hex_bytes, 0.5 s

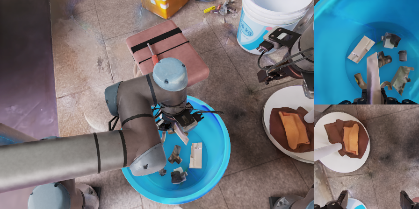R 296 524 338, 14 94 30, -98 16 -6, 87. L -14 690 273, 0 100 -1, -85 -1 -52, 25. Camera 874, -10 88 46, 99 11 0

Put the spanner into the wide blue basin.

8008008008008008000117FD7F8BF8800800800FFF
